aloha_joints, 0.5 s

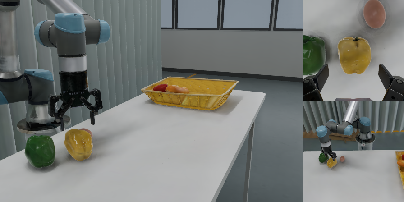R joints 103 -104 -103 -64 90 193, 567 -2 91, 0 0 -100, 0 100 0, 87. Camera 1364 -224 393, -83 49 -27, 51 86 0
[1.806, -1.807, -1.789, -1.121, 1.566, 3.372, 0.98]

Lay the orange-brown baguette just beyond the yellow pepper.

[1.952, -1.839, -1.726, -1.177, 1.545, 3.268, 0.97]
